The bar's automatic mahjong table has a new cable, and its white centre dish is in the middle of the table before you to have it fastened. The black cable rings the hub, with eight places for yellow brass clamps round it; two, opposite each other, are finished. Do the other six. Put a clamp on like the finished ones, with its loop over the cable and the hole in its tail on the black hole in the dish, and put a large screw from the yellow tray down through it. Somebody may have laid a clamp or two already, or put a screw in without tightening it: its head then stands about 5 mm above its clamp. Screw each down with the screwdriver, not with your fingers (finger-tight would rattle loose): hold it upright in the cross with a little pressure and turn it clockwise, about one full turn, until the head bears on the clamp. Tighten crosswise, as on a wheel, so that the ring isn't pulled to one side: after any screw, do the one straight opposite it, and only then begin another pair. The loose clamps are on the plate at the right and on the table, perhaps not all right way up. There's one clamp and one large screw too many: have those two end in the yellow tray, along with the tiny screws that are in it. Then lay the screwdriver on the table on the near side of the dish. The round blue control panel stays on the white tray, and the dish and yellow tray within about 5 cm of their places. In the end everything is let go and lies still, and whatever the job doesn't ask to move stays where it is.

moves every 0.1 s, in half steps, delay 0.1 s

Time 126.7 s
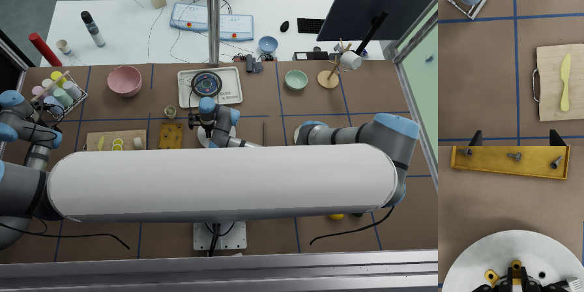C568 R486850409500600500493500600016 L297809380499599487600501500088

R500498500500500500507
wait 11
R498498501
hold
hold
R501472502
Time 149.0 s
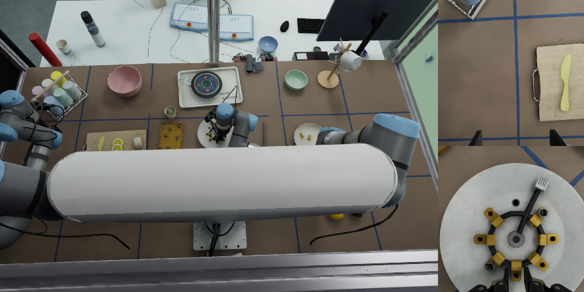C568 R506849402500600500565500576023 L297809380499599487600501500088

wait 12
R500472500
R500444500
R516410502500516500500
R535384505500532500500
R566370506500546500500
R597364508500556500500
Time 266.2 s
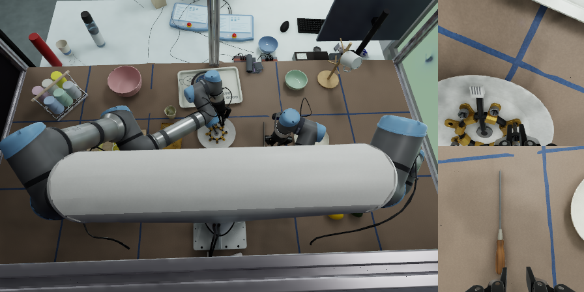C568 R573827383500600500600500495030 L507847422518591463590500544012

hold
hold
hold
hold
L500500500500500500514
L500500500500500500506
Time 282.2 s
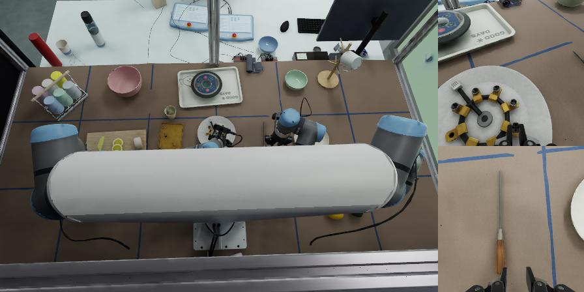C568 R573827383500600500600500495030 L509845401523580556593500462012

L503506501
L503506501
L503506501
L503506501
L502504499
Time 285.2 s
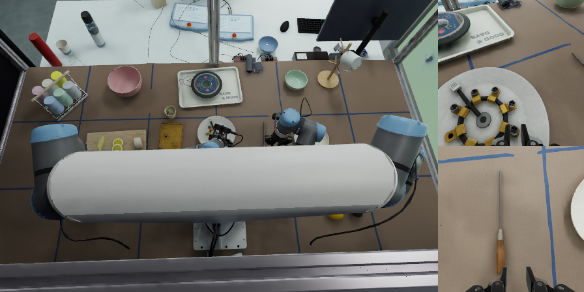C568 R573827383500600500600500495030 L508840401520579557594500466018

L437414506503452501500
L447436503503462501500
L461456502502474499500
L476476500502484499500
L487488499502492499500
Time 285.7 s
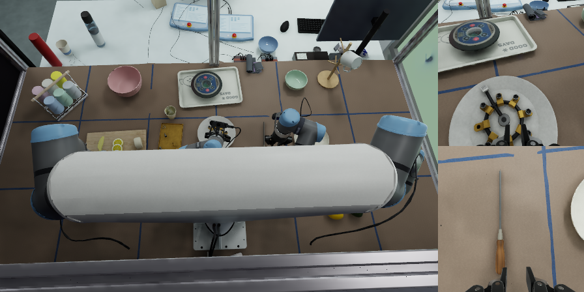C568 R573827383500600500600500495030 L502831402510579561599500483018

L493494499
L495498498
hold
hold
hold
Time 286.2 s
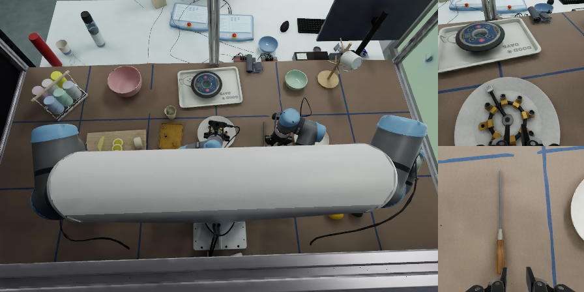C568 R573827383500600500600500495030 L501830402509578561599500485018

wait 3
L482510504498496501500
L429532513498486501500
L352562525498468501500
L267586536498450501500
L293574531500456500500
L241580532501444502500
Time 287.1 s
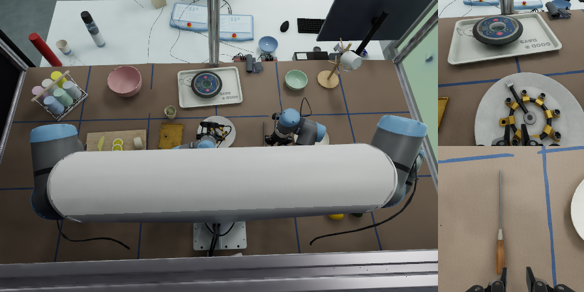C568 R573827383500600500600500495030 L483838404501579561600501498018

L304556522503458501500
L261560521503450501500
L235556517506444499500
L283542513504454500500
L285534508506454499500
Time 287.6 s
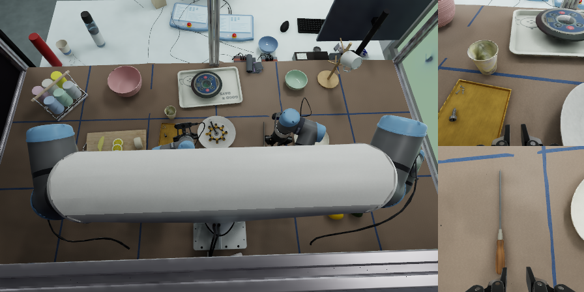C568 R573827383500600500600500495030 L447848407484578560597501524018

L330522504504464500500
L379514502504474500500
L422508501503484501500
L457502501503492501500
L478500501
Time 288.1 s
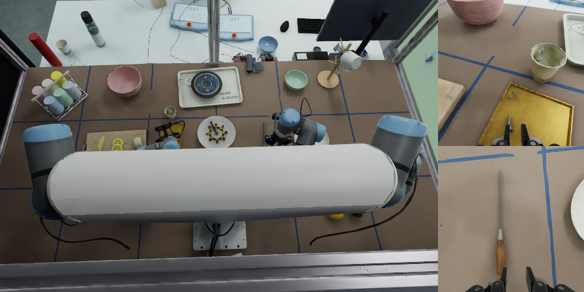C568 R573827383500600500600500495030 L427851408476577559593500538018

L490498502
L494498502
L497498503
hold
hold
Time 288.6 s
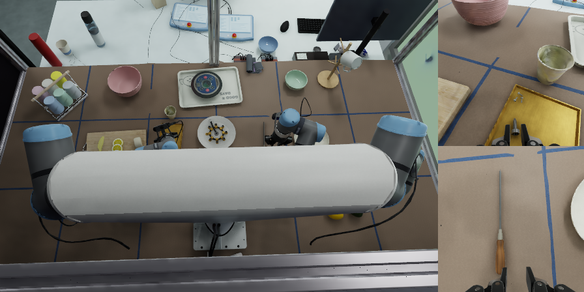C568 R573827383500600500600500495030 L426851408475576559592500539018

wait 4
L500506500499498498500
L501510502
L499514503499496498500
L497516503
L497516503500496500500
L497514503
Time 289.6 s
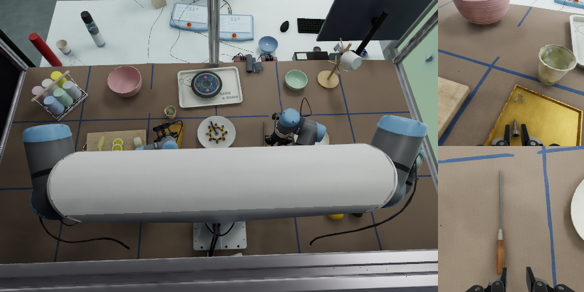C568 R573827383500600500600500495030 L426852408475577559592500540018

L497514503500496500500
L497512503
L497512503500496500500
L497510503
L497510503
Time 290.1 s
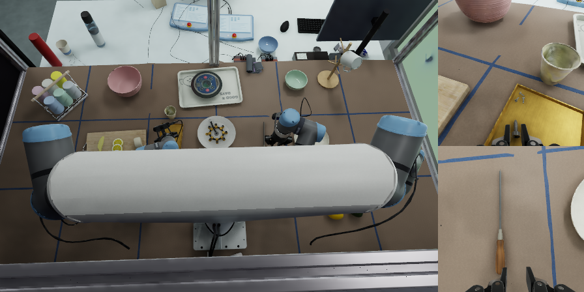C568 R573827383500600500600500495030 L425854409474577559591500541018

L497510503500496500500
L499510503
L499510503
L499510503
L497510503
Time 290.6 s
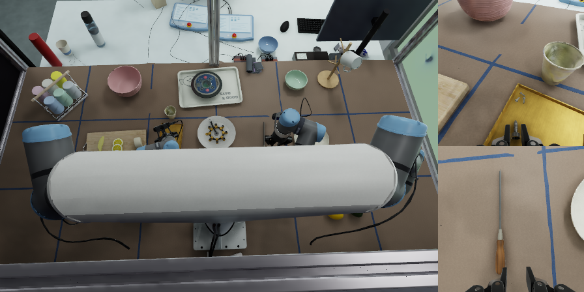C568 R573827383500600500600500495030 L425855409473577558590500543018

L497510503500496500500
L497510503
L499508503
L498506501
L498504501
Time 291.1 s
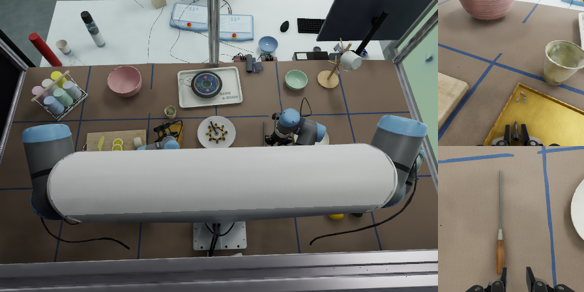C568 R573827383500600500600500495030 L425856410472577558590500544018

L497504499
hold
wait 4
L500500500498500501482
L500500500498500501482
L500500500500500500482
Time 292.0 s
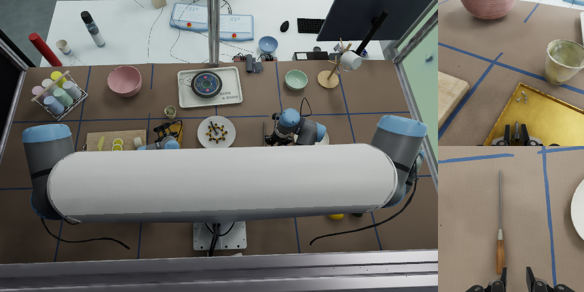C568 R573827383500600500600500495030 L425857410472577558590500544018

hold
L501498502500500500488
L501498502500500500488
L501466502500500500488
L501434502
L520404500493492488490
L534384498486484478490
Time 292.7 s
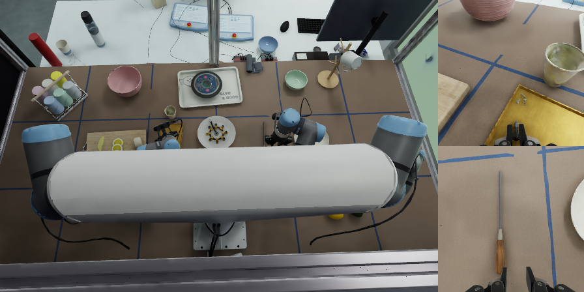C568 R573827383500600500600500495030 L425852410472577557590500545012

L565374498478476468490
L595366498474470459490
L617364497470468456490
L595394498476474465490
L601394497476474465490
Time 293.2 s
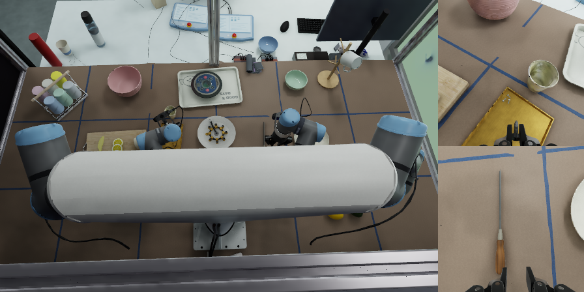C568 R573827383500600500600500495030 L437834410480588544582491557012

L573424497483482475490
L551446497488486483490
L531468497493492490490
L517482499498496494490
L508490499
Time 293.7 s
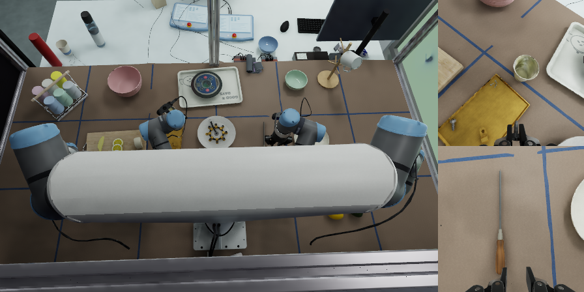C568 R573827383500600500600500495030 L445825410486592536576487564012

L504494498
hold
hold
hold
hold
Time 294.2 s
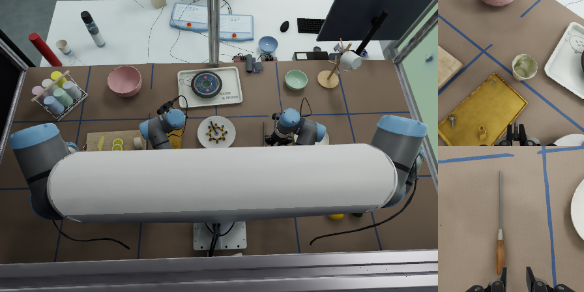C568 R573827383500600500600500495030 L446824410486592536576486564012

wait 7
L507504501499498498490
L519514503499494492490
L536526508496488482490
L560538513493480468490
L581550517490472456490
L599558522485464445490
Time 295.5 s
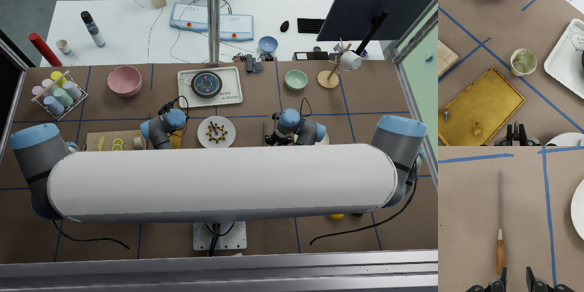C568 R573827383500600500600500495030 L451828411492594534571481568012

L613562523482458438490
L621564522475454432490
L622560519469452428490
L619554514464452426490
L611546509458454429490
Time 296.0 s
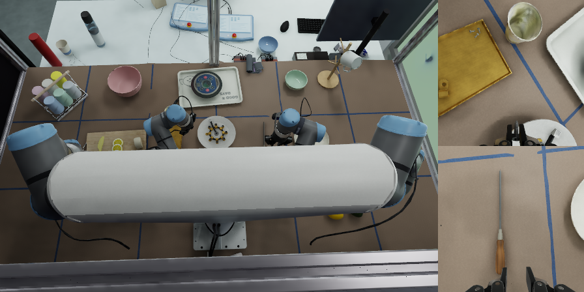C568 R573827383500600500600500495030 L470839414522595522541470586012

L598536501455458432490
L583526495452462436490
L567516488451468443490
L550510485452472449490
L533504481455478456490
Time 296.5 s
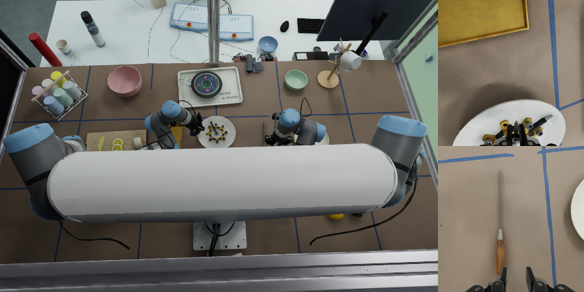C568 R573827383500600500600500495030 L481843413547588508517482597012

L522500480459482466490
L512496482467488473490
L505496487474492481490
L503494492484496487490
L501496497491498493490
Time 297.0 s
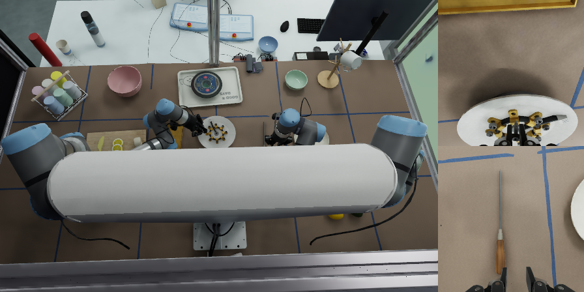C568 R573827383500600500600500495030 L484844410560580496508499600012

L503496501
L501496502
L502496504
L502496504
L501496502
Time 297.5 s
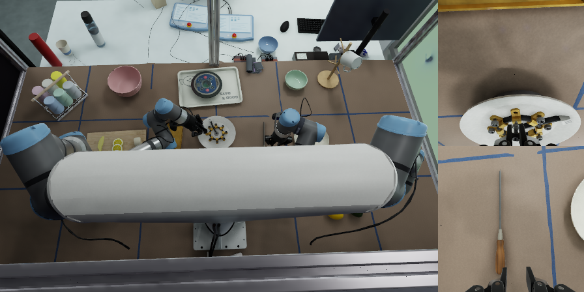C568 R573827383500600500600500495030 L484843410561579495507500600012

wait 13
L500504500
L502506499
L500508500
L502510499
L503508501
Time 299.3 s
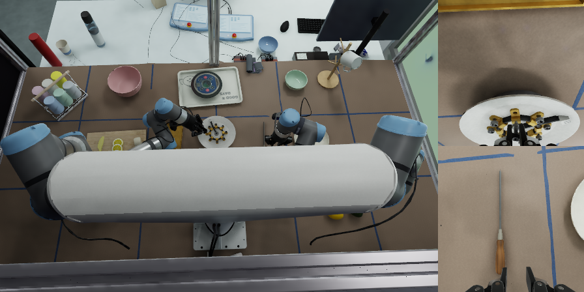C568 R573827383500600500600500495030 L484844410561579495507500600012

L503508501
L503506501
L503506501
L503506501
L504506500
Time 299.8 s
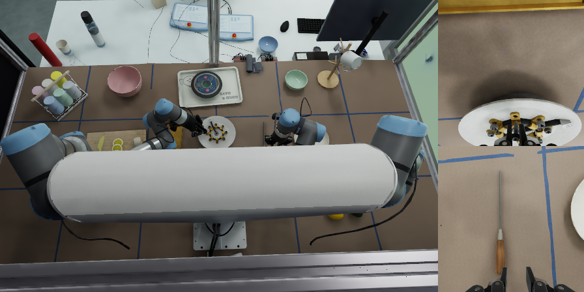C568 R573827383500600500600500495030 L483845410561579495507500600012

L504508500
L504508500
L503506501
L503504501
L503502501
